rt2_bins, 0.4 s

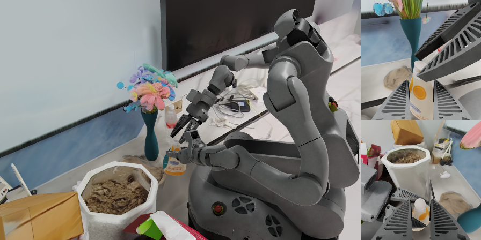R 391 88 239, 36 70 -62, 87 -49 -4, 46. L 398 97 167, 71 -49 -52, -61 -79 -8, 60. Camera -94 1233 1180, 31 -76 -56, -92 -38 0

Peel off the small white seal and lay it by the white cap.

0 129 130 125 128 128 128 153 128 128 128 128 128 128 212
